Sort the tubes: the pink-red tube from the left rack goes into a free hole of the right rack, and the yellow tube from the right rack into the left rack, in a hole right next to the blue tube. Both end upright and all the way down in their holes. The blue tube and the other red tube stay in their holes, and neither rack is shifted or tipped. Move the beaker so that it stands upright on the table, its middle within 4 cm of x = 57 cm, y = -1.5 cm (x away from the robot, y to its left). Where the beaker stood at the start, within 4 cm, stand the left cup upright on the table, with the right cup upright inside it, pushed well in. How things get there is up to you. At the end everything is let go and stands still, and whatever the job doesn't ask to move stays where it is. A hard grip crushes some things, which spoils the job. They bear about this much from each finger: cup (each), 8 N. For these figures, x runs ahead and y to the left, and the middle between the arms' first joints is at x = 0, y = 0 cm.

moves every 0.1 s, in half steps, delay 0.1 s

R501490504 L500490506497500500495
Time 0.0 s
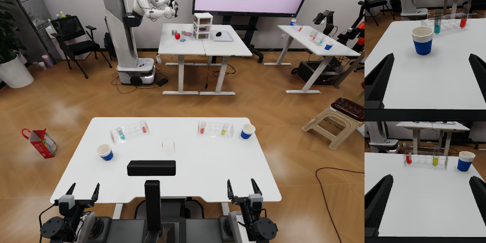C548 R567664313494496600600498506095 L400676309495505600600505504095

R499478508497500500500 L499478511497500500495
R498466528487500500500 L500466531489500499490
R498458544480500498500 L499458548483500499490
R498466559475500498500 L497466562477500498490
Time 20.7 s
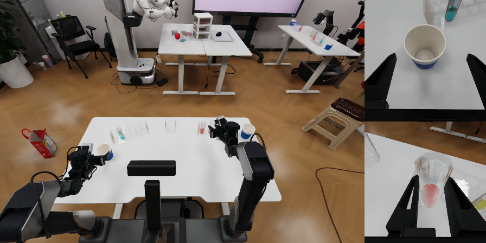C548 R548675399464535587593500538029 L395684352491550586599500510089

L494498500
L494500500
hold
hold
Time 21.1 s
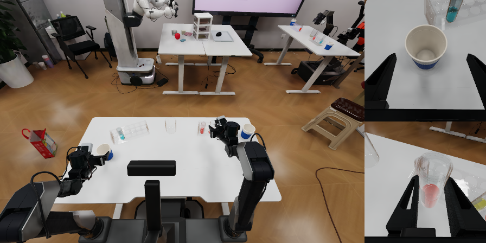C548 R548675399465535587593500538029 L395683352491550586599500511089

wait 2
R505502506500504500507 L500504506
R509502514500506500500 L496508511
R512504527499512498500 L492520522
R518506537499516498500 L492530530
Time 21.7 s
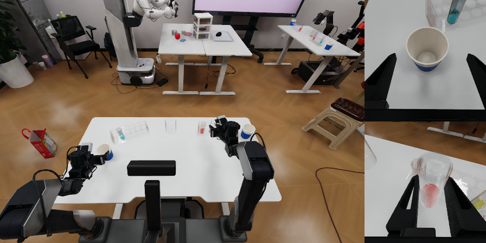C548 R549675400468535588594500534029 L394684354490549587599500512089

R516506538499516498500 L491538536
R516508538500516500500 L492542538
R515506540500516500500 L494542536
R515508540497516500500 L496542532
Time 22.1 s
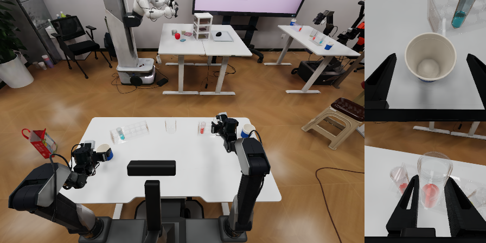C548 R555676409482536592598500520029 L392691362490549587599499512089

R510512534498514501500 L498532523496502501495
R507518528500510500500 L500522516497502500495
R500534516 L501506510500500500494
R495540507 L501502504500500500494
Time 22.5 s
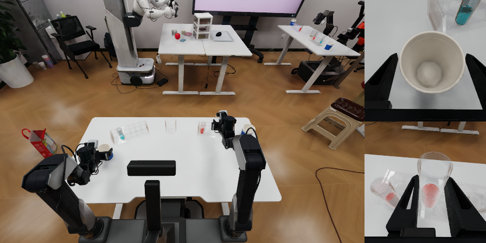C548 R558680414489536593599500512029 L391696365490551586599500512083

R494544500 L503498503500502500494
R496546498 L503498503500502500494
R496542498 L503498503501502502495
R497548497
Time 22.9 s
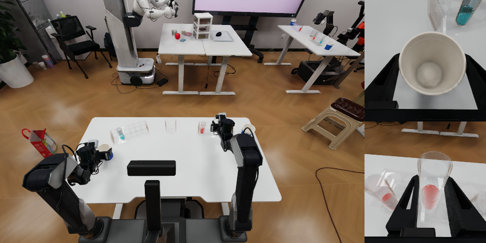C548 R557684415488533594599500512029 L391696365490550586599500512076

R499548496493500498500
R499528498
R497516500 L500492500
R497514500 L500482500
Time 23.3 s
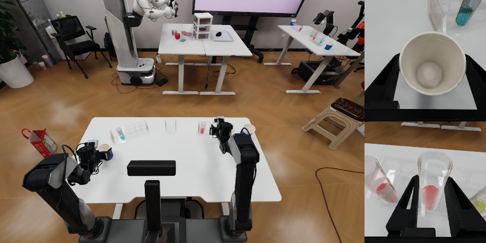C548 R557692414489537592599500512029 L391695365490550586599500512075

R497516500 L500464503
R497516500 L500452503
R497512500 L500458503
R499510498 L500466503
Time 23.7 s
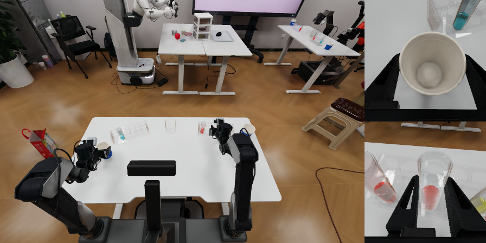C548 R557693414489536593599500512029 L392690365490551586599500511075

R499512498 L498474501
R497514500 L498472501
R496514498 L498476501
R497516497 L500480500
